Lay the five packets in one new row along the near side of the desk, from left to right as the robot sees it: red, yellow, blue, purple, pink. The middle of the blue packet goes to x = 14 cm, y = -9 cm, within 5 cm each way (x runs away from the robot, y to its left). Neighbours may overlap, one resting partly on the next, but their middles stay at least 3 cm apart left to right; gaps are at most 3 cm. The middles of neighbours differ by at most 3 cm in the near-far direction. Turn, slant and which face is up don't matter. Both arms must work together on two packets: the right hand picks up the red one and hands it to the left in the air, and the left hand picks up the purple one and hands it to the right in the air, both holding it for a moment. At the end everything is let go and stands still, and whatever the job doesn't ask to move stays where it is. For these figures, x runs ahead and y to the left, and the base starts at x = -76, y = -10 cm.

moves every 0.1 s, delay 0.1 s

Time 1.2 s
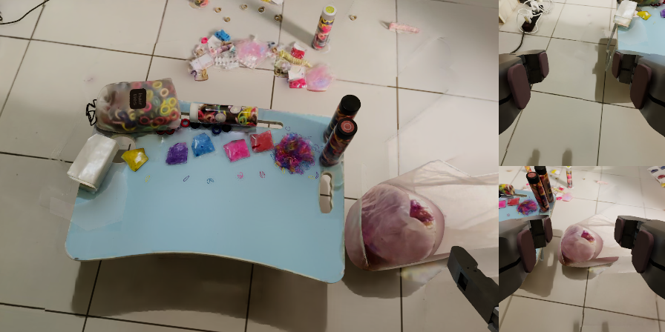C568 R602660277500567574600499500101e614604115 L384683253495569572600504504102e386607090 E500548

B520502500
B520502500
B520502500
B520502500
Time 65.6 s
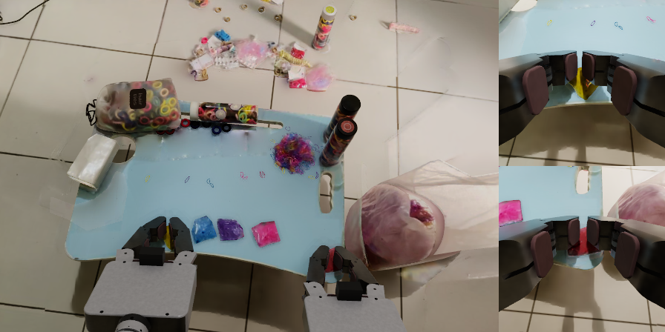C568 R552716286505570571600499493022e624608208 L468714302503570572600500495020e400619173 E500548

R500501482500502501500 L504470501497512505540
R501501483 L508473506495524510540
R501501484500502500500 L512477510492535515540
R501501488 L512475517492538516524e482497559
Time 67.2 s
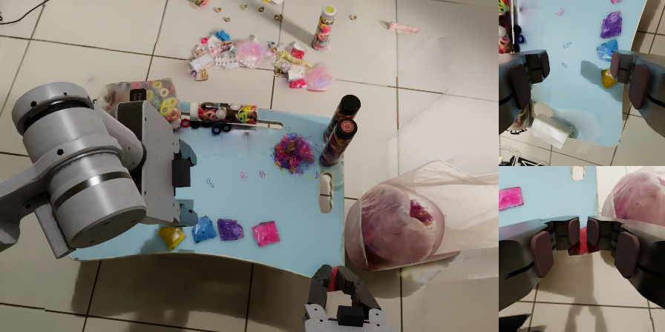C568 R553716277507570571599500490022e622610203 L479691312517597518503518402101e401595238 E500548

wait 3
R500499500
R499498502
R499491502
R500484502
R499479499499506505540
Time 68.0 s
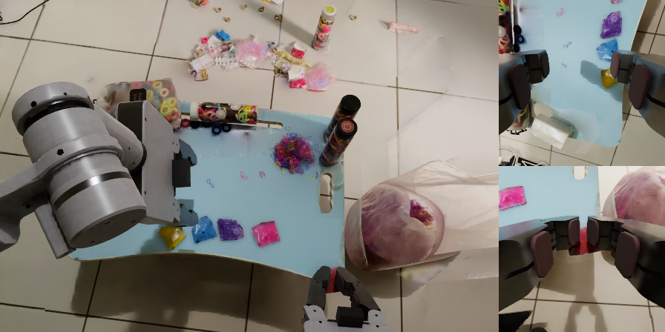C568 R552714276506571570600500490022e623610203 L479691312517597518503518402101e401595238 E500548

R500476497498512509540
R500482496495523518540
R500490496493533526539
R500494497493538529522e492507472
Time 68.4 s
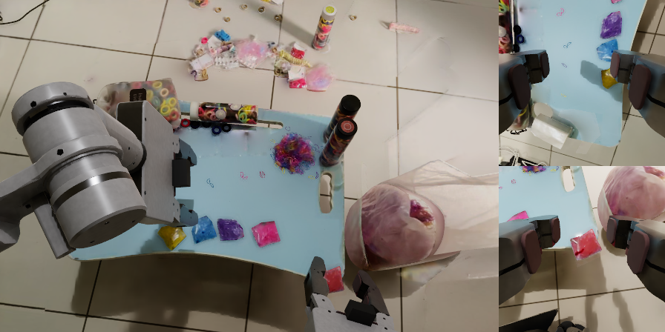C568 R553707276510576564592518464089e624610200 L479691312517597518503518402101e401595238 E500548

R500496497493539530500e492507467
R500498495492540530500
R501497497492540530500
R501498497493542526500
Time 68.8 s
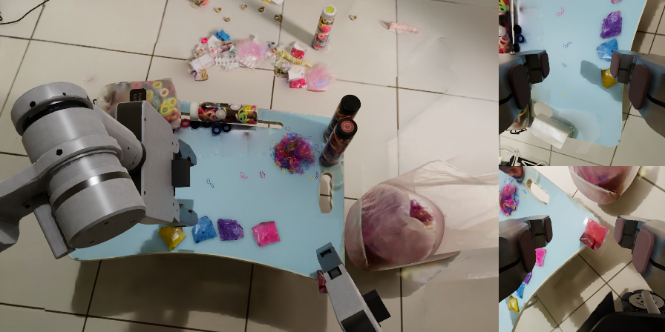C568 R554705275507587548542541419101e620613189 L479691312517597518503518402101e401595238 E500548

R502500496493543522500e464510471
R497502494492546517500e442512478
R498506491490548514500
R494505494490548513500
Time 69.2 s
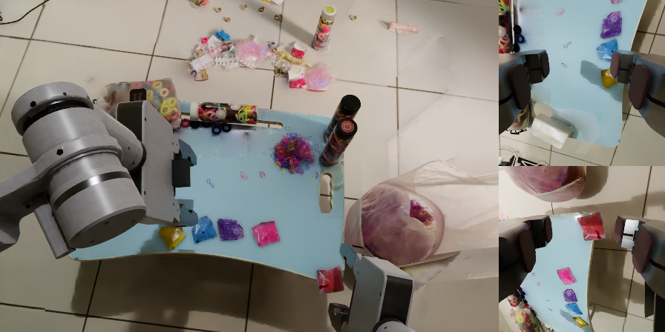C568 R554706271508595530461530413101e603616182 L479691312517597518503518402101e401595238 E500548

R497505495490548512500
R496505495490548511500
R496505495489548511500
R496509496491540510500
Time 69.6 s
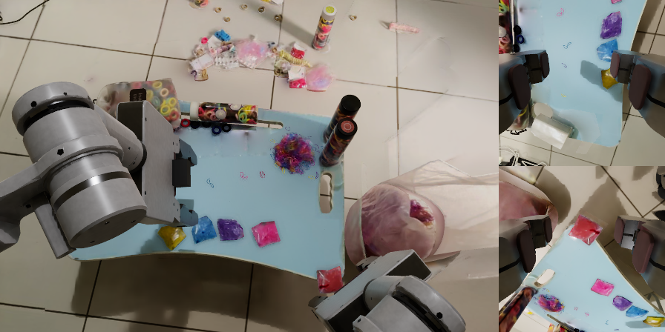C568 R555709269507599508409509460101e584616187 L479691312517597518503518402101e401595238 E500548

R497514496493533509500
R499522497496520505500e510501509
R500528499498508502500e520502506
R505523503
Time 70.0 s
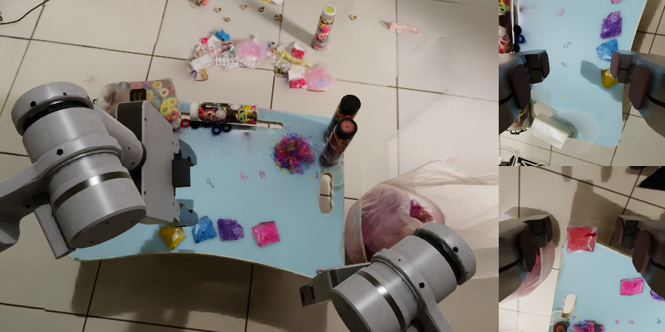C568 R553718267500600499401500490101e581616192 L479691312517597518503518402101e401595238 E500548

R502516507
R500508508
R500503506e514500510
R500500503e514500507
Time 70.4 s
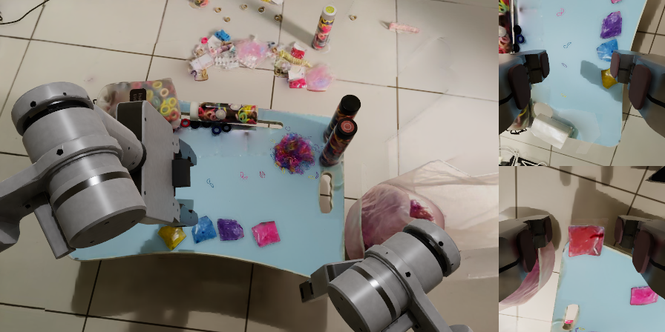C568 R553722269499600499400499491101e584616194 L479691312517597518503518402101e401595238 E500548

R504500502
hold
hold
hold
R499500500500500500476
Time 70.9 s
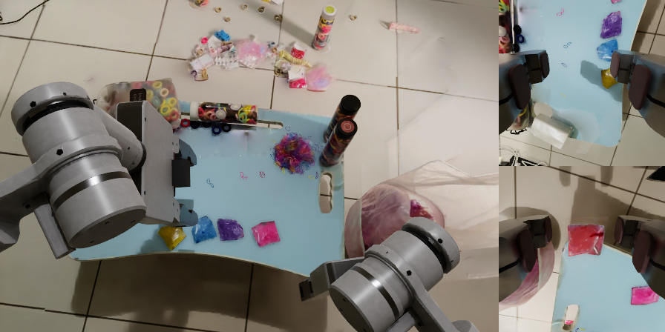C568 R554722270500600499400500491101e586616196 L479691312517597518503518402101e401595238 E500548

R499500499500500500476
R499500498500500500507
R499500497e511500501
R499500497500500500490e513500502
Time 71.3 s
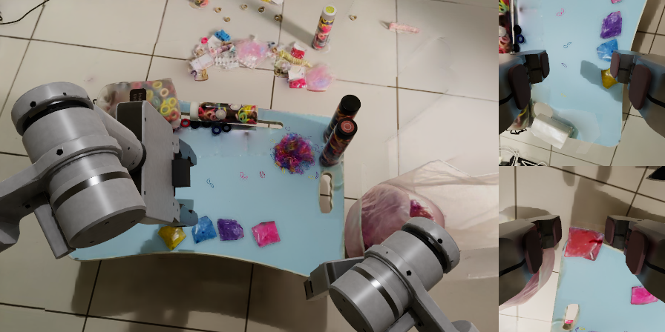C568 R553722269500600499400499491077e587616196 L479691312517597518503518402101e401595238 E500548

R502500498501500499490
R500500499501500500493
R499500499500500500493
Re506499504
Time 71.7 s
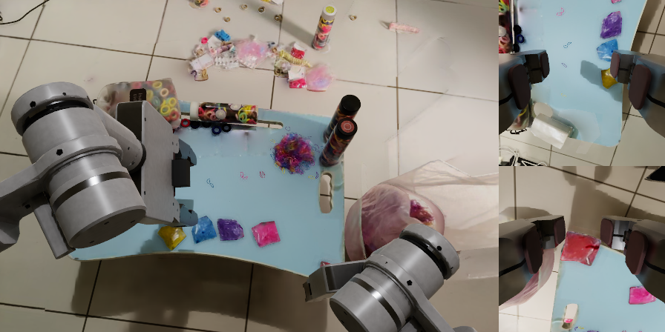C568 R553722269500600500400500491057e589616196 L479691312517597518503518402101e401595238 E500548

R500500500500500500492e506500504
R502500500
R499500500500500500509
hold
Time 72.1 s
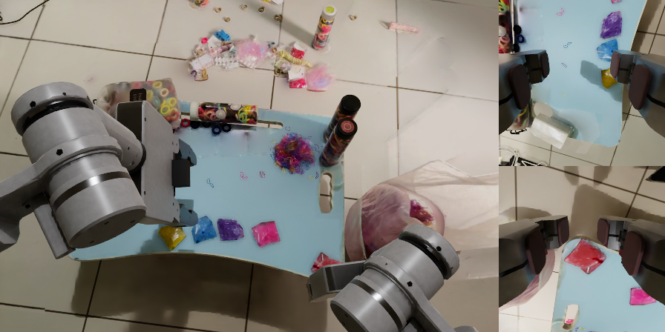C568 R554722269500600500400500491048e591616196 L479691312517597518503518402101e401595238 E500548

hold
hold
hold
hold
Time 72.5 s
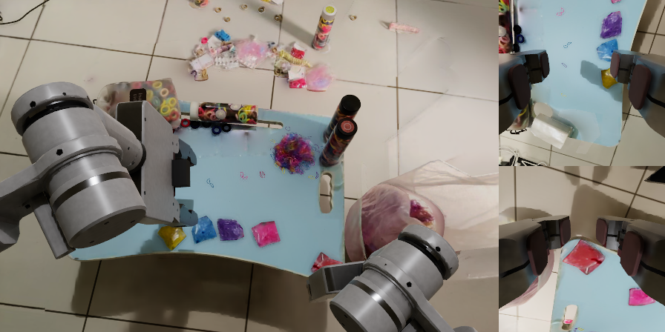C568 R553722269500600499400500491047e591616196 L479691312517597518503518402101e401595238 E500548

hold
hold
hold
hold
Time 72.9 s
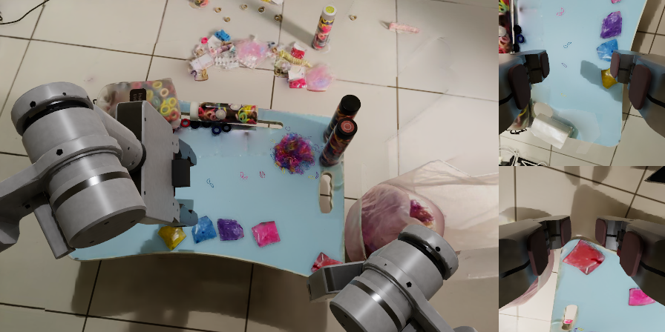C568 R553722269500600500400500491047e591616197 L479691312517597518503518402101e401595238 E500548

hold
hold
hold
hold
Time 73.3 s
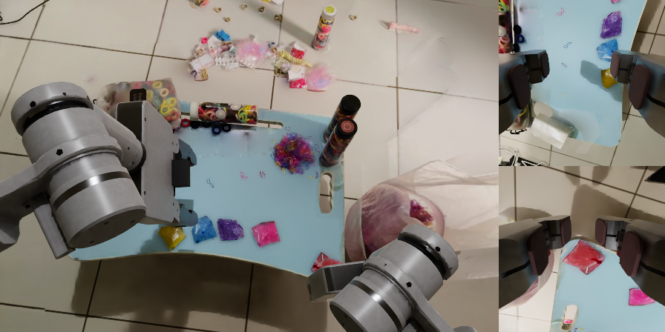C568 R553722269500600500400500491049e591616197 L479691312517597518503518402101e401595238 E500548

hold
hold
hold
hold
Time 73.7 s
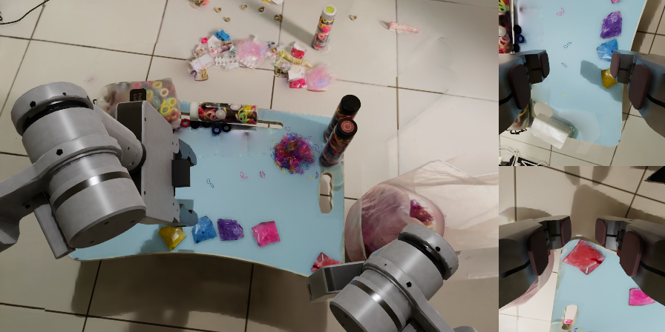C568 R553722269500600500400500491048e591616197 L479691312517597518503518402101e401595238 E500548

hold
hold
hold
hold
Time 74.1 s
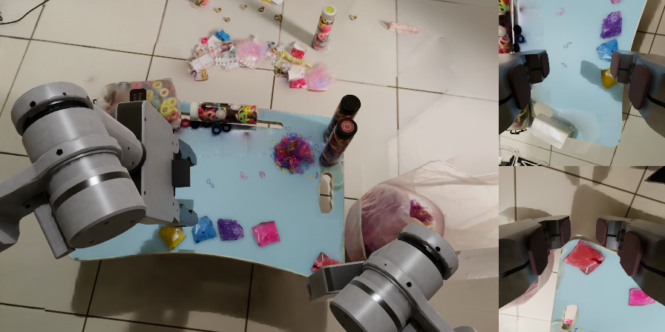C568 R553722269500600500400500491049e591616197 L479691312517597518503518402101e401595238 E500548

hold
hold
hold
hold
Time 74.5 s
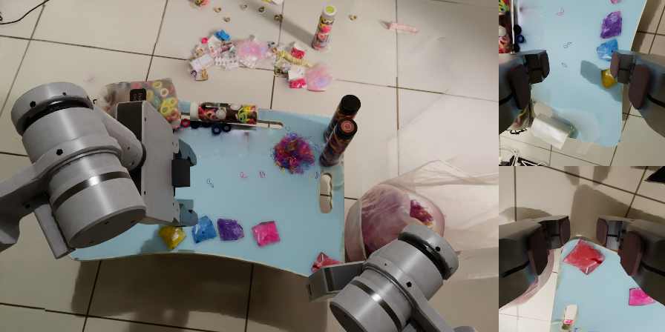C568 R553722269500600500400500491050e591616197 L479691312517597518503518402101e401595238 E500548

hold
hold
hold
hold
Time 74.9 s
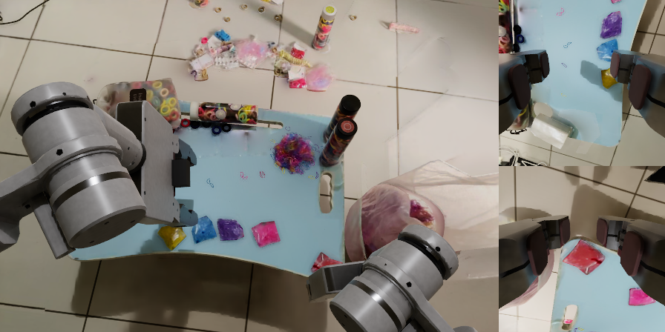C568 R553722269500600500400500491050e591616197 L479691312517597518503518402101e401595238 E500548

hold
hold
hold
hold
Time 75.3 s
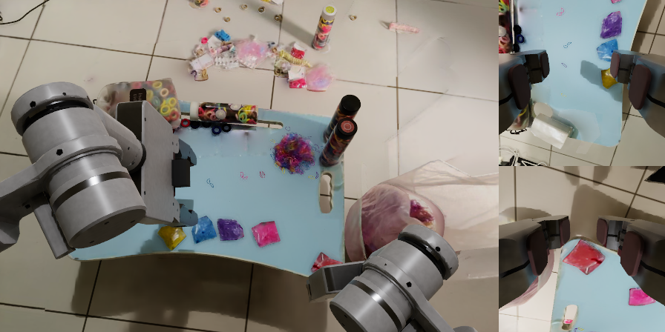C568 R553722269500600500400500491050e591616197 L479691312517597518503518402101e401595238 E500548

hold
hold
hold
hold
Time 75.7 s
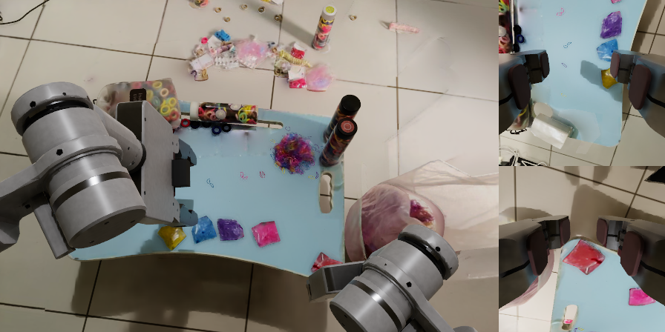C568 R553722269500600500400500491049e591616197 L479691312517597518503518402101e401595238 E500548

hold
hold
hold
R500499499
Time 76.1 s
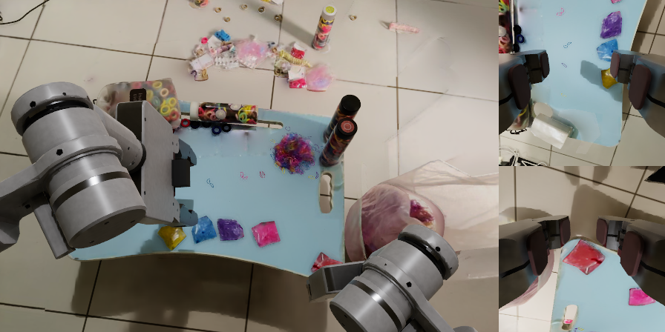C568 R553722269500600500400500491046e591616197 L479691312517597518503518402101e401595238 E500548

R500497499
R500493499
R500489499
R498483503e504498509
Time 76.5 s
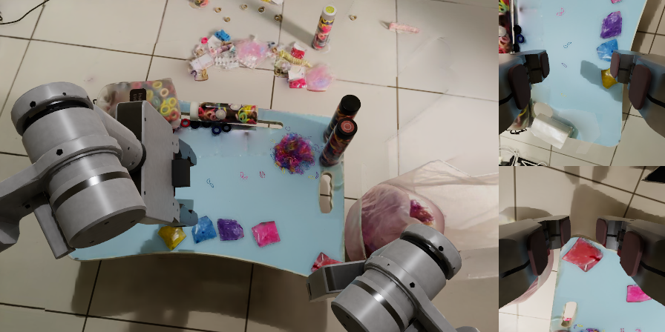C568 R553720269500600500400500491047e591616197 L479691312517597518503518402101e401595238 E500548

R496479508e503497515
R492480518
R487483523
R489488519
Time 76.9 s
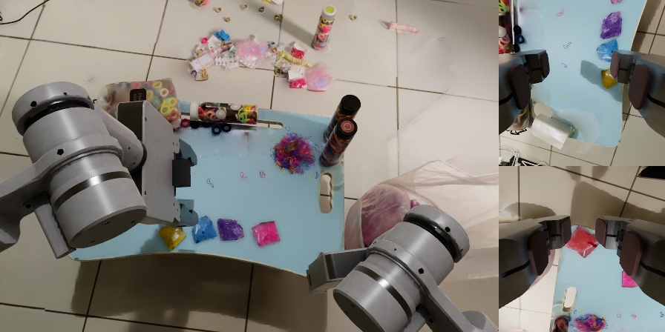C568 R551712273500600500400500491047e590615202 L479691312517597518503518402101e401595238 E500548

R493492513
R497497506e503497510
Re505499506
R502500501
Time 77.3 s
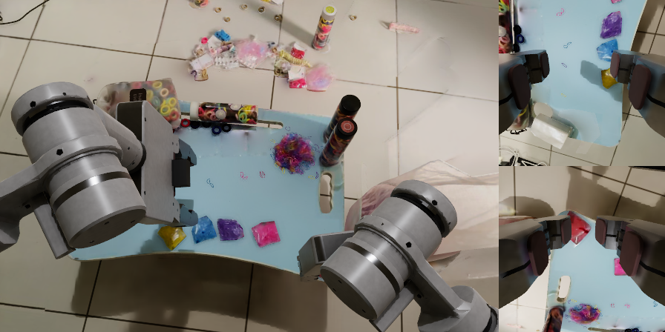C568 R547710277500600499400500491049e588613208 L479691312517597518503518402101e401595238 E500548

hold
hold
hold
hold
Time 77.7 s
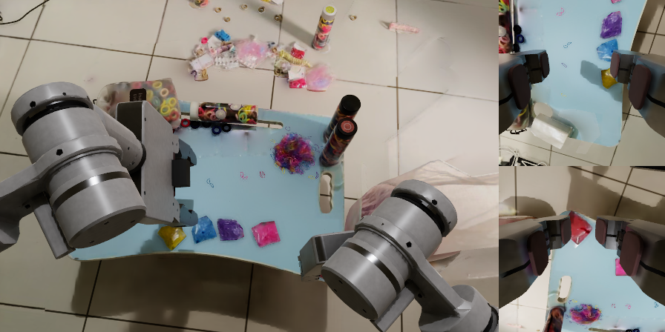C568 R548710277500600500400500491050e589613208 L479691312517597518503518402101e401595238 E500548

hold
hold
hold
hold
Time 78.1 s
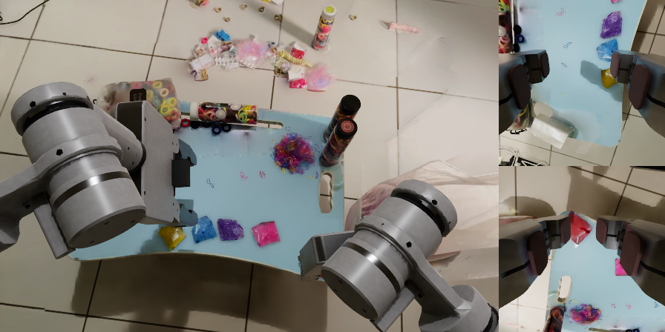C568 R548710277500600500400500491050e589613208 L479691312517597518503518402101e401595238 E500548

hold
hold
hold
hold
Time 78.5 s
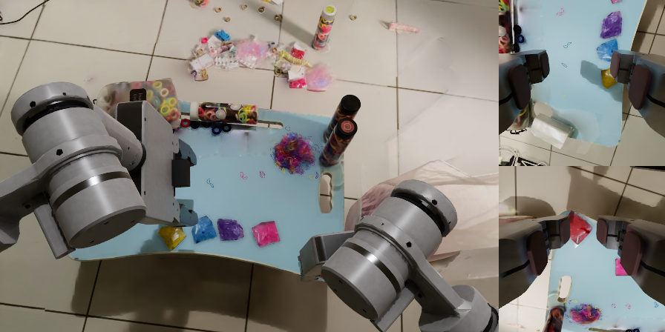C568 R548710277500600500400500491050e589613208 L479691312517597518503518402101e401595238 E500548

hold
hold
hold
hold
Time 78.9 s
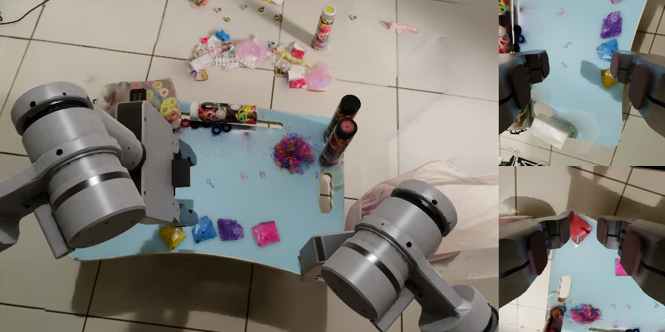C568 R548710277500600500400500491049e589613208 L479691312517597518503518402101e401595238 E500548

hold
hold
hold
hold
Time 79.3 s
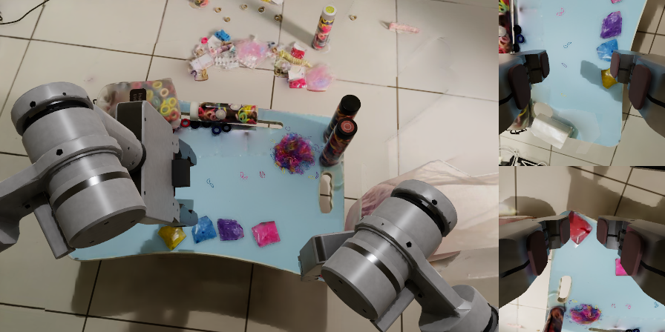C568 R548710277500600500400500491049e589613208 L479691312517597518503518402101e401595238 E500548

hold
hold
hold
hold
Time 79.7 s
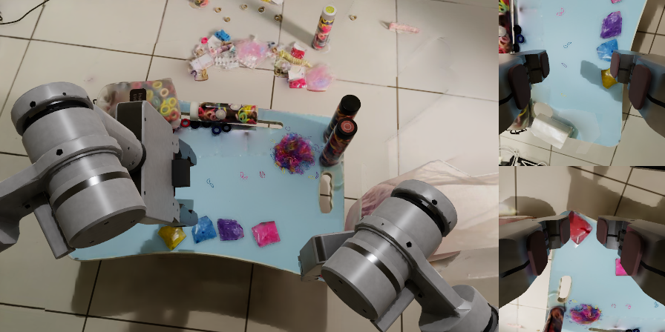C568 R548710277500600500400500491047e589613208 L479691312517597518503518402101e401595238 E500548

hold
hold
hold
hold
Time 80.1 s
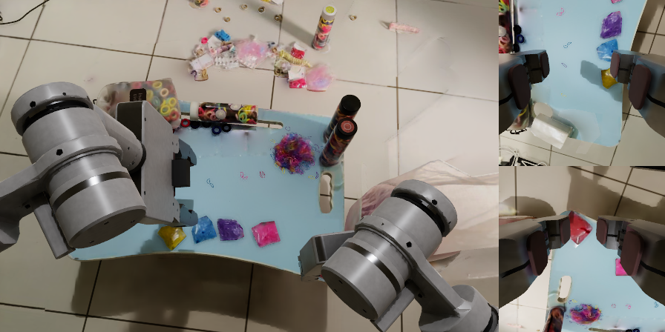C568 R548710277500600500400500491046e589613208 L479691312517597518503518402101e401595238 E500548

hold
hold
hold
hold
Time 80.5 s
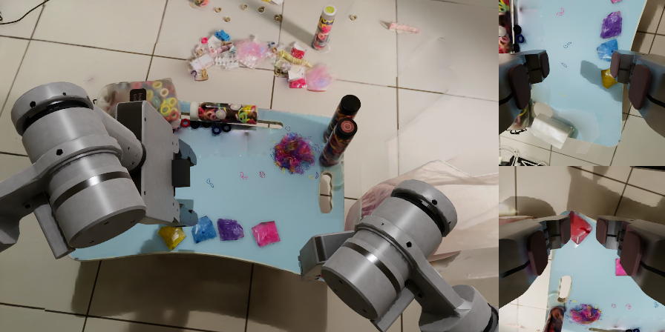C568 R548710277500600500400500491047e589613208 L479691312517597518503518402101e401595238 E500548

hold
hold
hold
hold
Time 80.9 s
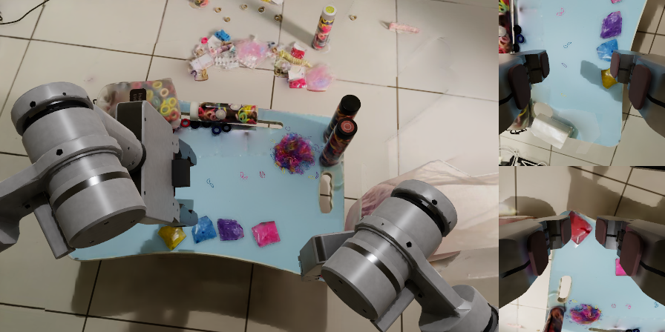C568 R548710277500600500400500491048e589613208 L479691312517597518503518402101e401595238 E500548

hold
hold
hold
hold
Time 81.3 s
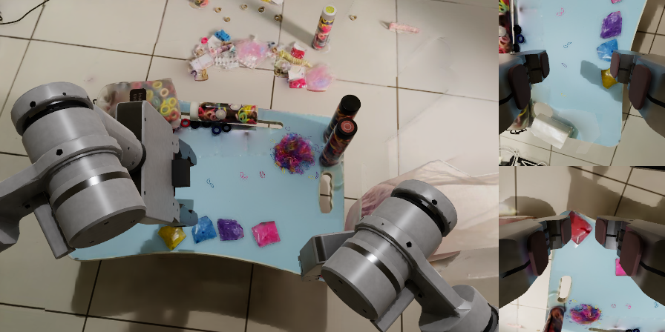C568 R548710277500600500400500491048e589613208 L479691312517597518503518402101e401595238 E500548

hold
hold
hold
hold
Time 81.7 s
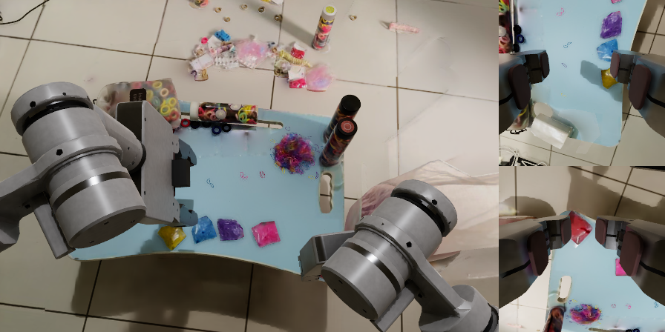C568 R548710277500600500400500491050e589613208 L479691312517597518503518402101e401595238 E500548

hold
hold
hold
hold
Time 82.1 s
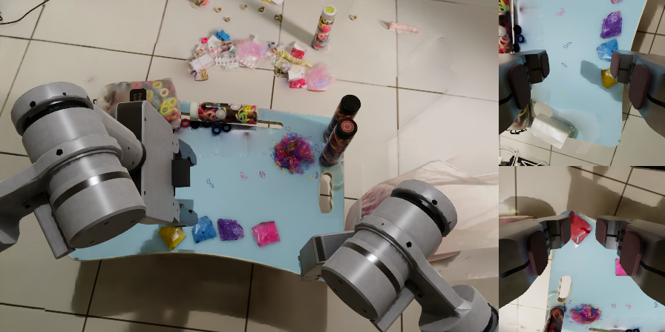C568 R548710277500600500400500491049e589613208 L479691312517597518503518402101e401595238 E500548

hold
hold
hold
hold
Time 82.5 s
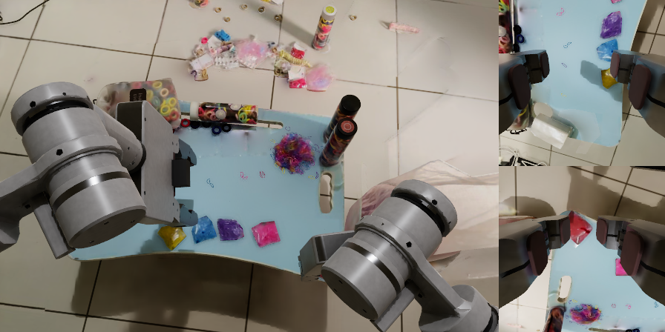C568 R548710277500600500400500491050e589613208 L479691312517597518503518402101e401595238 E500548

R500499499501495499540
R500498499502489498540
R501495500505477496526
R502493499507468493513
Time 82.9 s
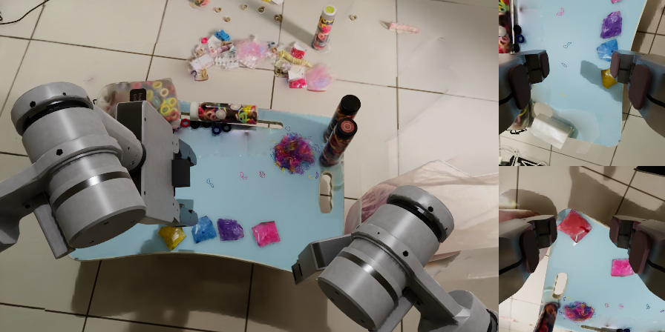C568 R548709278502600503403503478093e591613208 L479691312517597518503518402101e401595238 E500548

R503493497508464492505
R502493497508461492500
R503493497508460491500
R504493497508461491500
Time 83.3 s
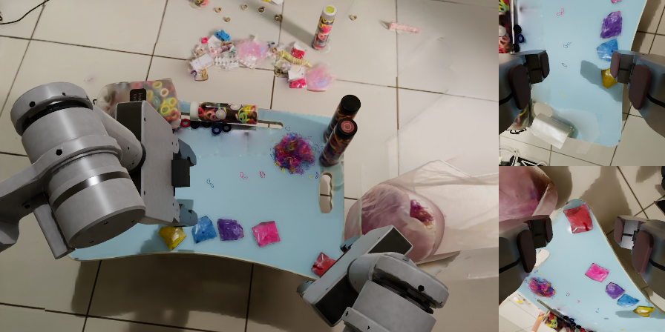C568 R548705277507598520435520426101e602614203 L479691312517597518503518402101e401595238 E500548

R504493497508461492500e535498483
R504493497508461492500e538497480
R504494495508461492500
R505494496508461491500
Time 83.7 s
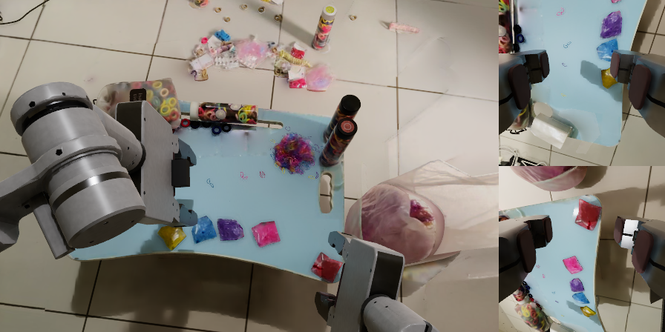C568 R549702277502594534482534408101e615613199 L479691312517597518503518402101e401595238 E500548

R507498497508463487500e533490490
R506501497508464484500e522493489
R503505495508466481500
R504507497510467478500
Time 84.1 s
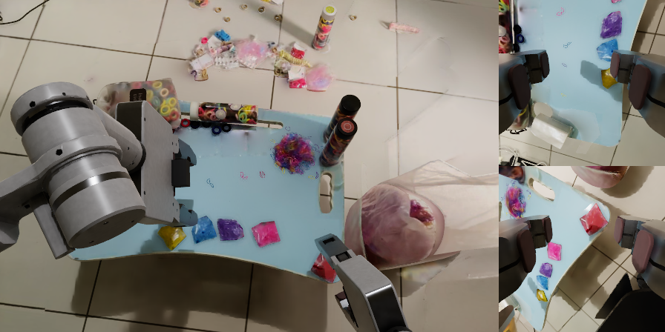C568 R550701276499588547547542422101e629609197 L479691312517597518503518402101e401595238 E500548

R502508497510467477500
R503509497509467477500e507498494
R503509498510467477500e509497491
R504510496510467477500
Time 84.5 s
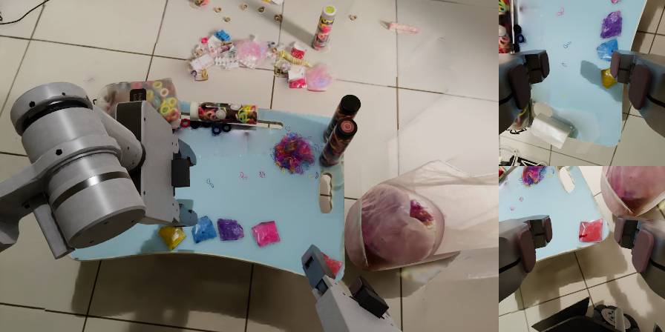C568 R551703277499579561589529464101e633607198 L479691312517597518503518402101e401595238 E500548

R504509496509468478500
R504508497508470479500
R504506498506479485500e511495496
R503504499504488491500e507497492
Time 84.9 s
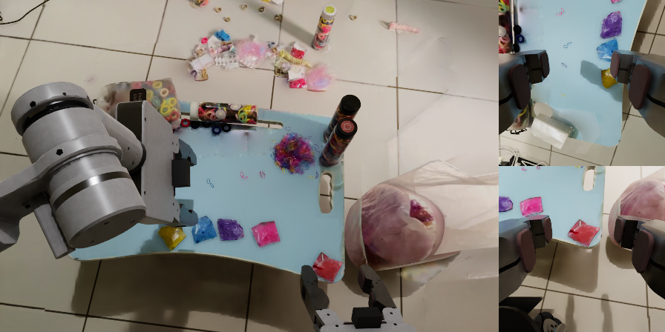C568 R551706275494572569600506503101e638604199 L479691312517597518503518402101e401595238 E500548

R502502498501495496500
hold
hold
hold
